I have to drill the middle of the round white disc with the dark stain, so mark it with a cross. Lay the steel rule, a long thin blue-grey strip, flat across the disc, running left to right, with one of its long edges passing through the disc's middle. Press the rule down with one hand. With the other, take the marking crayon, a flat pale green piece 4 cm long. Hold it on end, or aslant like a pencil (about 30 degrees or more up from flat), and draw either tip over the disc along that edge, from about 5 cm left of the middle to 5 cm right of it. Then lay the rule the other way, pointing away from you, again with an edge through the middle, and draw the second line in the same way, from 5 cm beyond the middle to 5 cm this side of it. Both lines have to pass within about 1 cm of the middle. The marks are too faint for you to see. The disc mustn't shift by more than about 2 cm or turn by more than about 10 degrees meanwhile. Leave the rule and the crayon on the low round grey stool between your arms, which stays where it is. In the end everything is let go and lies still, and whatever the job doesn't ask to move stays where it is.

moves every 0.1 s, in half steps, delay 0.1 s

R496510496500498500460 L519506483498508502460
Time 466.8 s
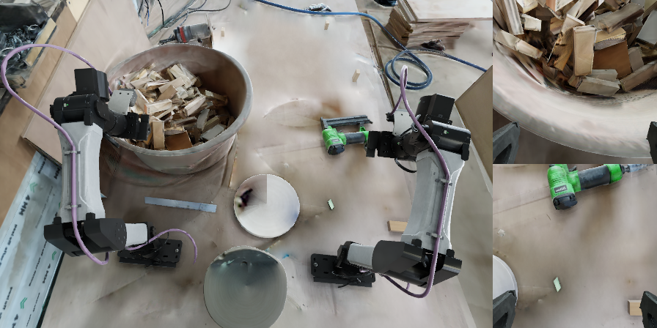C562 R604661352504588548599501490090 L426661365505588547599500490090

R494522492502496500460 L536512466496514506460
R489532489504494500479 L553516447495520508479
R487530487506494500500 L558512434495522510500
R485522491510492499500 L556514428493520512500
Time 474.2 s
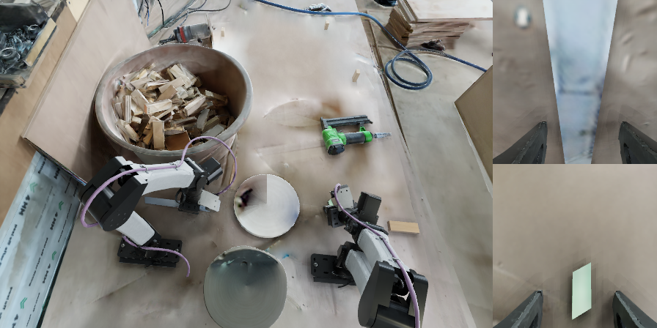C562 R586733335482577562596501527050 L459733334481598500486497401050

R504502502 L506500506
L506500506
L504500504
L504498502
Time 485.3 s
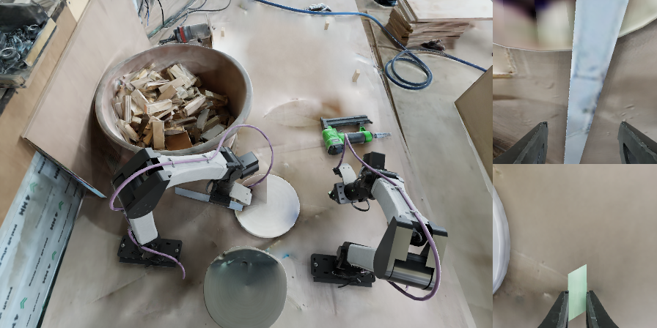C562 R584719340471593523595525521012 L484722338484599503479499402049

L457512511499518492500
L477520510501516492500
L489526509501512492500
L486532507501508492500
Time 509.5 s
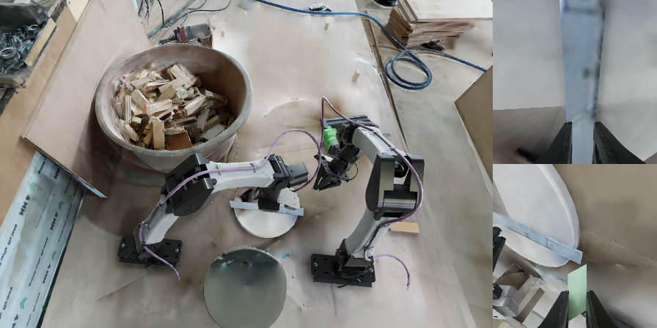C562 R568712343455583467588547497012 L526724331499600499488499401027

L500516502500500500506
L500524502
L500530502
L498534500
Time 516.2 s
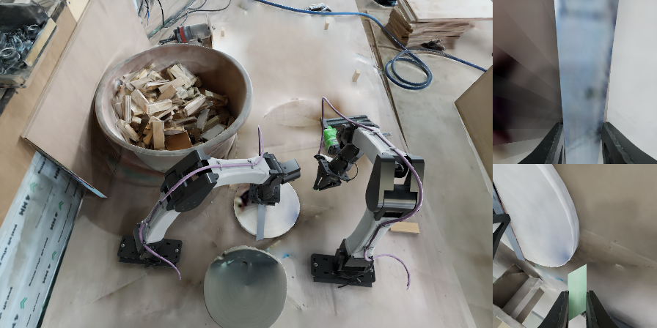C562 R568712342455583467588547498012 L523730335498600498599502490026

L502492500
L500494498
L502494498
L502496496
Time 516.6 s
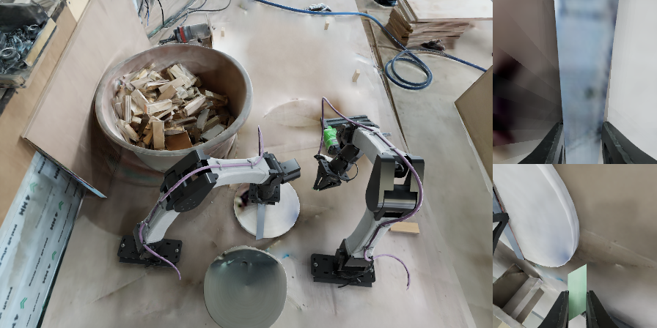C562 R568712342455583467588547498012 L523729336498600500599502490026

L502496494
L502496496
L502500494498500498518
L504502494498500498518
L504504494498500500515
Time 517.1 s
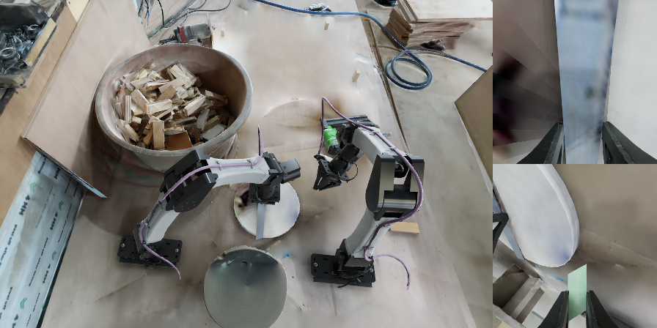C562 R568712342455583467588547498012 L523729336498600500599502490034

L502506494
R482504507 L502506494
R465508512500502502490 L502506496
R439512524500506502490 L502484494498500496500
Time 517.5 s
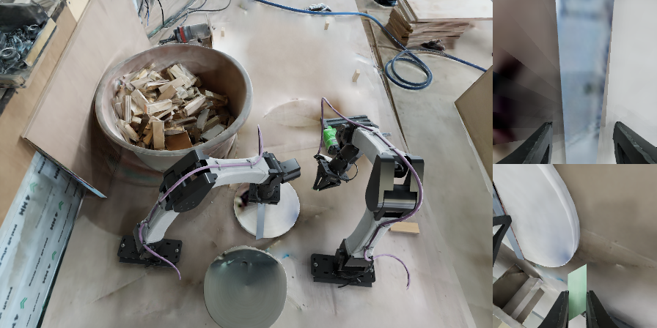C562 R567712342456583467589546498012 L523729336498600500599502490042

R424516533500510504490 L502464494497500492500
R432516534500512506490 L502458494497500492500
R428518541499514508490 L498454470495502480500
R423518547499516508490 L495460448492502470500
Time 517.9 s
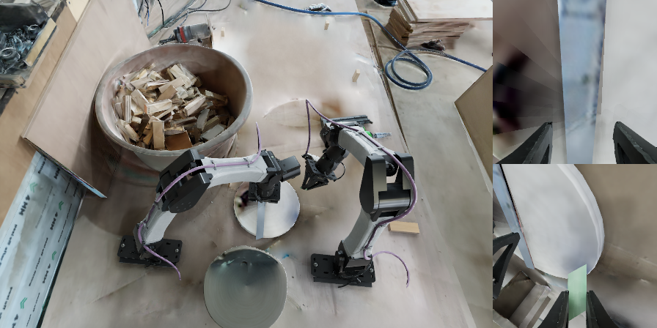C562 R558713344457584467589545498012 L523724336502600501599498490042

R429516545501514508490 L493472446492502470500
R423516545501512508490 L506480441494500462500
R419516547501514508490 L518490437493500456500
R429514545501512508490 L516498443494498462500
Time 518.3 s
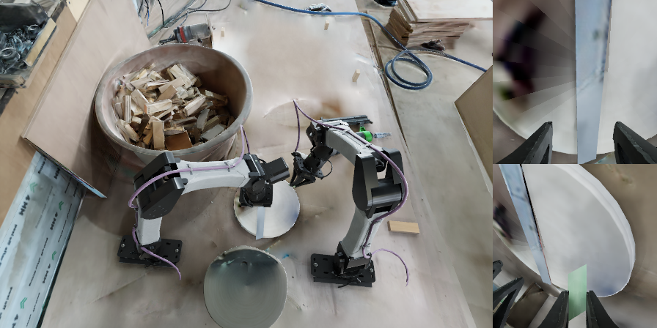C562 R548716348455583468589546494012 L518719328514599499598486489042

R423516543501514508490 L522492442493498458500
R423516543501514508490 L529488444493498454500
R427516543501512508490 L523492446493498458500
R444516534501510508490 L527502452493498460500
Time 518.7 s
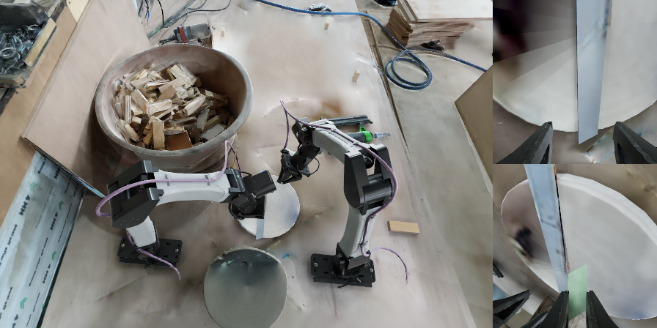C562 R537717351453583470588546491012 L516719318529596498595471490042

R463516524501508508490 L534512464494498462500
R477516519500506506490 L532520468494498466500
R479516515500504506490 L530516472494500470500
R481518509498502506490 L533506478496500472500
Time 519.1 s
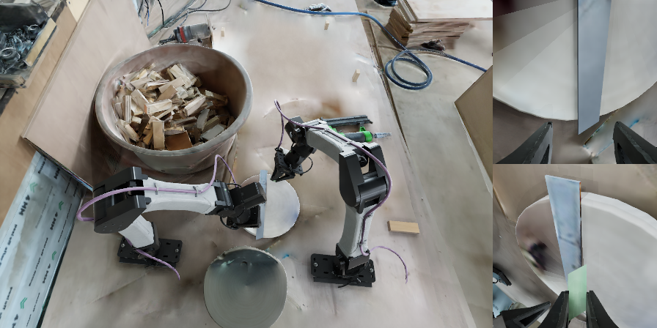C562 R533718354451583473587547489012 L515722312541591497591459491042

R482518501498500506490 L533496486496500476500
R484520495496498504490 L532492492497500480500
R485522491496498504490 L526490494497502486500
R485520487496496504490 L520494493495502488500
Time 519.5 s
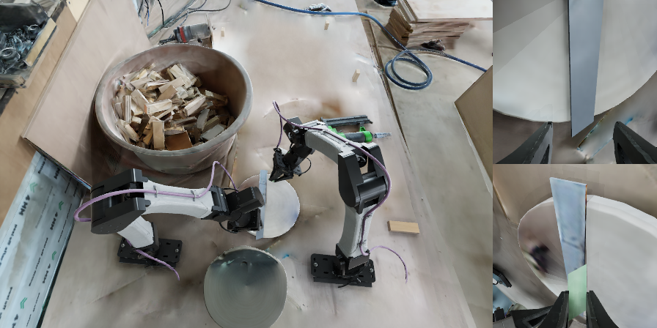C562 R532719353451583473587548489012 L517723311547588497588453492042

R487520487496496504490 L516496493496502492500
R489516491498498506490 L514496493496502492500
R490510497498498506490 L512498493498502494500
R490506501500500506490 L508500496
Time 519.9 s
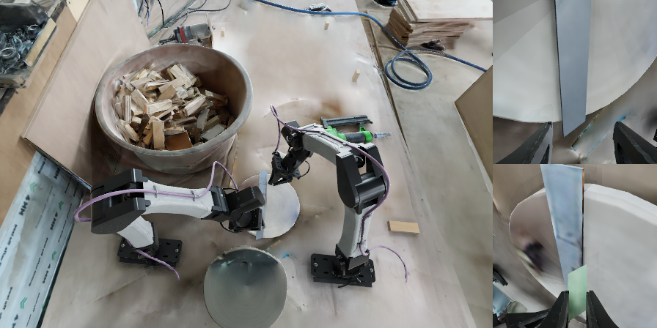C562 R531721351452583471588547490012 L519722311550587496586450492042

R488502505500500506490 L504502496
R488502505500500506490
R488502505500500506490 L498504498
R488502505500500506490 L498506500
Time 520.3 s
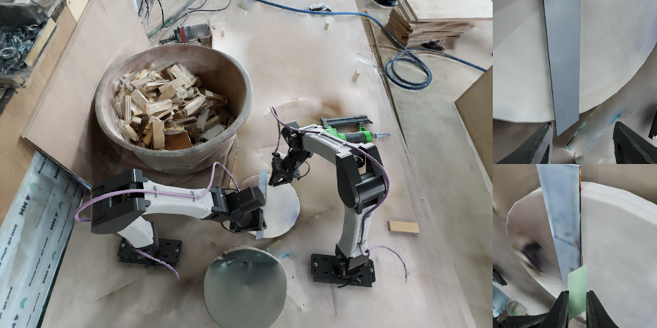C562 R531722350452583471588547490012 L520722310551586495585448491042

R490502505 L496506500
R494504504 L498504500
R496504502 L498504500
R498504502
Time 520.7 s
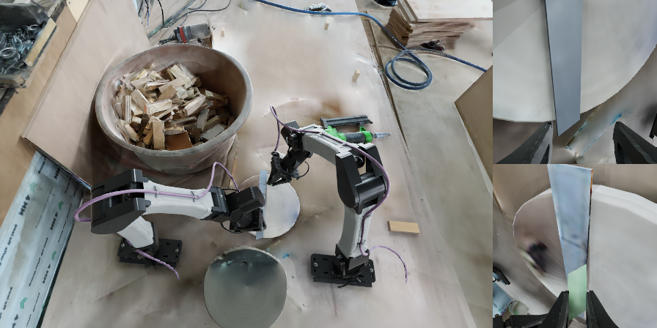C562 R530721351450582471586549490012 L520722310551586495585449491042

R500506500
R500506500
hold
hold
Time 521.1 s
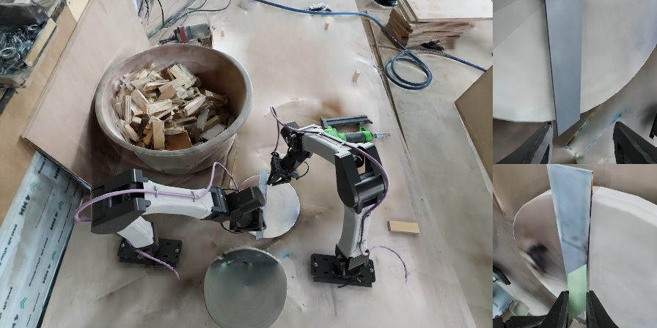C562 R530722351450582471586549490012 L520722310551586495585449491042

hold
hold
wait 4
L500502500500500500460
L500504498500500500460
